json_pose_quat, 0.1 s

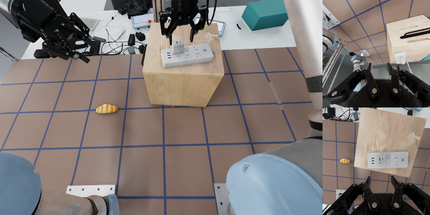R 590 -83 462, 0 0 -100, 11 -99 0, 70. L 514 204 496, -23 -67 -71, 94 -34 0, 55. Camera 177 -21 796, 43 3 -90, -2 -100 -5
{"right": {"position": [0.590, -0.083, 0.462], "rotation": [0.001, 0.998, 0.056, -0.001], "gripper": 0.070}, "left": {"position": [0.514, 0.204, 0.496], "rotation": [0.221, 0.756, 0.532, -0.311], "gripper": 0.055}}

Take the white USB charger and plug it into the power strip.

{"done": true}
